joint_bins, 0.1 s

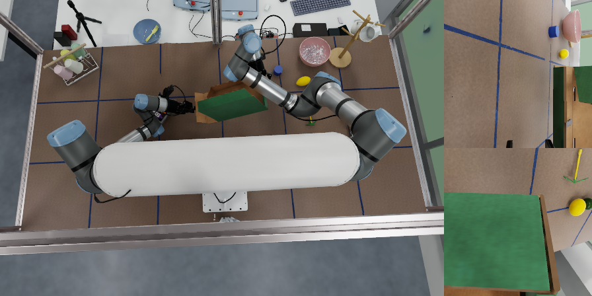R joints 53 -23 79 -176 128 14, 446 -219 356, -69 -30 -66, 5 -93 37, 10. L joints -41 -111 -86 -179 -127 -102, 432 154 193, 3 -83 -55, 4 -55 83, 38. Camera -148 13 1628, 24 0 -97, -5 -100 -1

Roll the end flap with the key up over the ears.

128 128 128 128 128 128 0 128 127 126 131 128 128 110
